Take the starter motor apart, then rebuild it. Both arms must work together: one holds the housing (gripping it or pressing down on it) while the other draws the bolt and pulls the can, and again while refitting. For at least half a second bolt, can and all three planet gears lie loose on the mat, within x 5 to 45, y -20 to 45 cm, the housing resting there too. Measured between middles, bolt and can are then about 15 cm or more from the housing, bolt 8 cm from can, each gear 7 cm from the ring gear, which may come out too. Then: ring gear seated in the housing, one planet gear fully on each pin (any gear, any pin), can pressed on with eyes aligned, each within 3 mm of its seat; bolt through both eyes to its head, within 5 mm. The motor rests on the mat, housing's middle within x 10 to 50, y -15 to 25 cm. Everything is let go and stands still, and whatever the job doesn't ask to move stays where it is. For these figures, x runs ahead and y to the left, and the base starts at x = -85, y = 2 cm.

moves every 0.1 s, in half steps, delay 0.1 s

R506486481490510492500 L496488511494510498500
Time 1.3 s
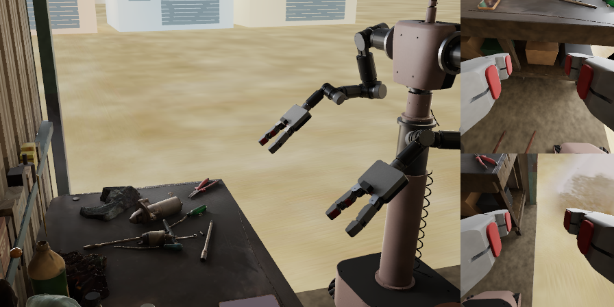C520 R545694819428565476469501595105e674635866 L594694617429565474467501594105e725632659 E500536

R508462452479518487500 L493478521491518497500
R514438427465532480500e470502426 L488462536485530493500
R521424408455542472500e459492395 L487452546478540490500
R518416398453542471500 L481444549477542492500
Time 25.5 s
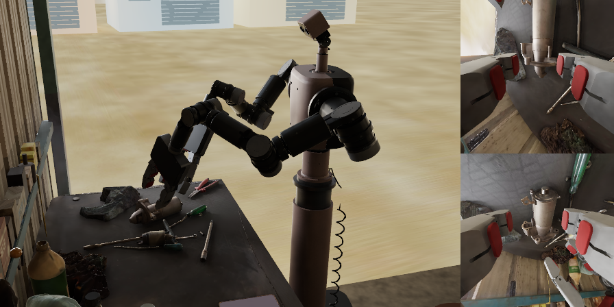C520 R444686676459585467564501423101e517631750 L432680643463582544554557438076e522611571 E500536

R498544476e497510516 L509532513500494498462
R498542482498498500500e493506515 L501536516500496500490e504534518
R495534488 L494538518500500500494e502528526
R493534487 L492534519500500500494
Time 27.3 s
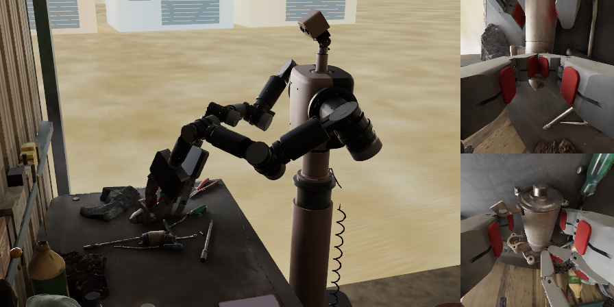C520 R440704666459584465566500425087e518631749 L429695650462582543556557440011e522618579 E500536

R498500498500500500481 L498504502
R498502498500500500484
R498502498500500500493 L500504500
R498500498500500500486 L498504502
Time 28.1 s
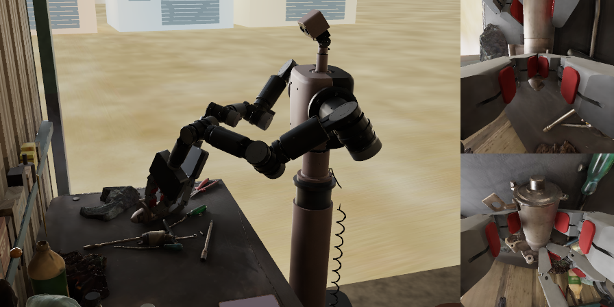C520 R439704666459585465566501425045e518630748 L429696650462582543555557440011e522618581 E500536

R511500509500500500508
R513502511500500500508
R519502518500500500506 Le501504510
R526502524500500500509 Le501504512
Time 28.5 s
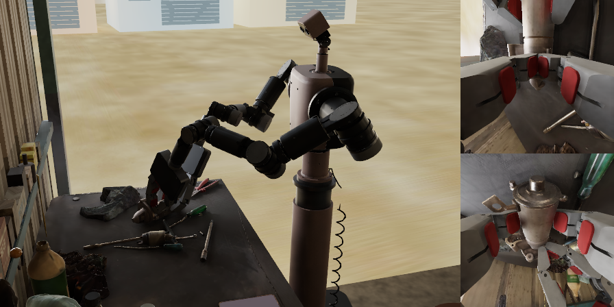C520 R442703668459584465566501425045e518634752 L429696651462582543555557440011e522618581 E500536

R530502527500500500506
R530502529500500500505
R515500513500500500491e516526505
R502500500500500500494e513512491
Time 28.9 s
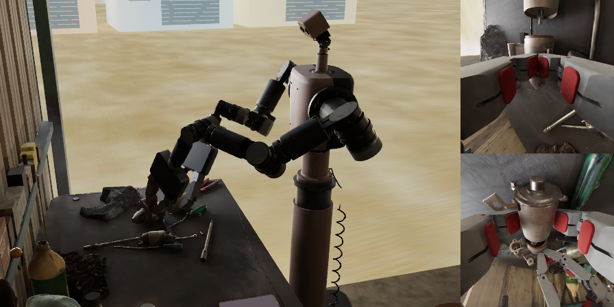C520 R448704674460585465566501425041e520640756 L429696651462582543555557440011e522619582 E500536

R500500496498500500490
R498502498500498500490
R498502500500500500476
R498500500500500502476
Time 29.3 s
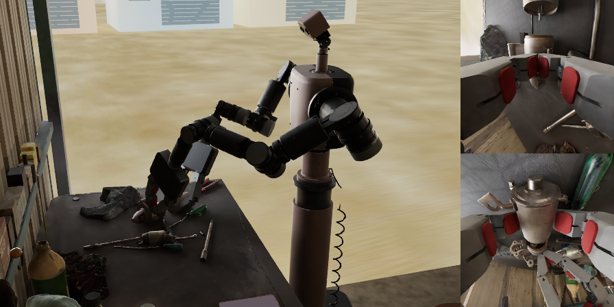C520 R449704674460585465566500425036e521641755 L429696651462582543555557440011e522619582 E500536

R498500498500498500476
hold
hold
hold
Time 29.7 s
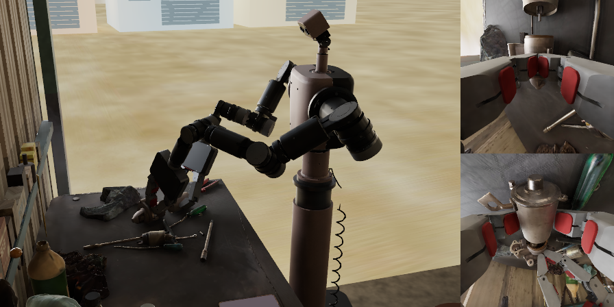C520 R448704674460585465566500425036e521641755 L429696651462582543555557440011e522619582 E500536

hold
R505502492500492500490
R509500485500484500490
R509500485500482500490
R507500485500482500490
R509502485500484500490
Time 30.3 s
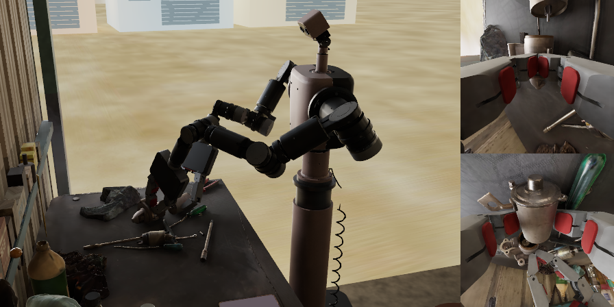C520 R450704671464585460575500433036e520640757 L429696651462582543555557440011e522619582 E500536

R509502485500482502490
R505500490500488502490
hold
hold
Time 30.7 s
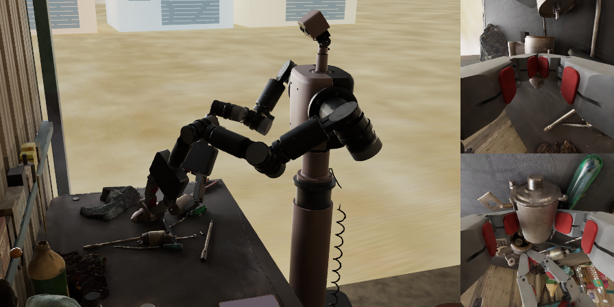C520 R452704668468584457580501441036e518639758 L429696651462582543555557439011e522619582 E500536

hold
R494500496
R491502491
R489500489
R489500491
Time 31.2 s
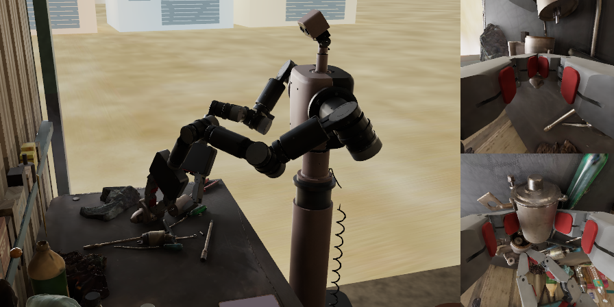C520 R450704667468584457581501441036e518638757 L428696651462582543555557439011e522619582 E500536

R487500491
R489500491
R489500491
R489500489
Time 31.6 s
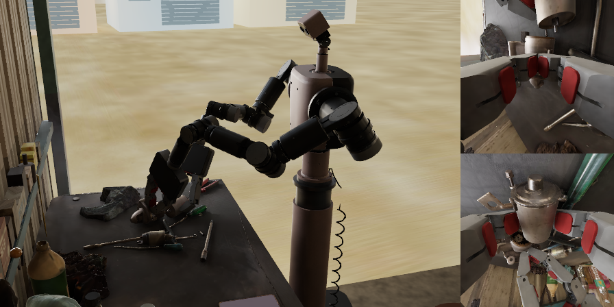C520 R448704665468584457581501441036e517635754 L428696651462582543555557439011e522619582 E500536

R493500493
hold
hold
hold
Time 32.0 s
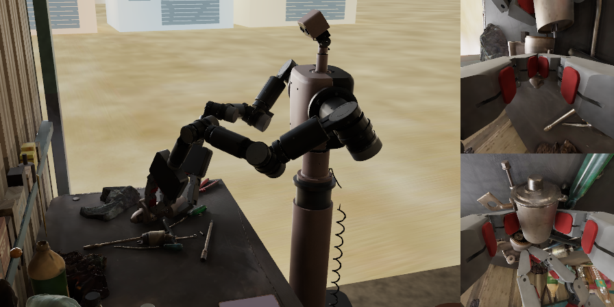C520 R446704664468584457581501441036e517633754 L428696650462582543555557439011e522619582 E500536

hold
R505496508
R511494515
R516488525
R517482536
R501480540500510500490
